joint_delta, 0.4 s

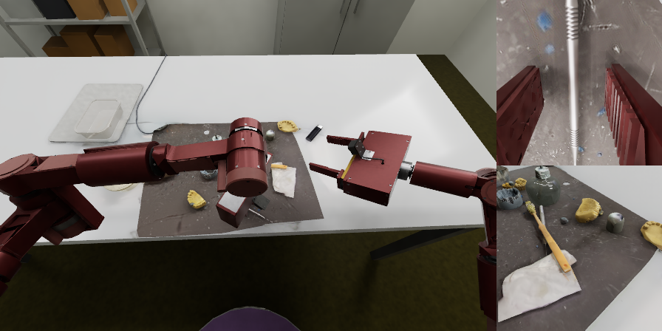R joints 145 -65 -90 -107 74 72 -38, 604 -185 130, 54 76 -38, 82 -57 1, 92. L joints -18 93 -7 -88 -73 98 31, 511 6 18, 1 1 -100, -87 49 0, 30. Base. Head 0 58. Camera 296 0 560, 54 0 -84, 0 -100 0

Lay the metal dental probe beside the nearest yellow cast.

L503499503500503497500500 B500500500
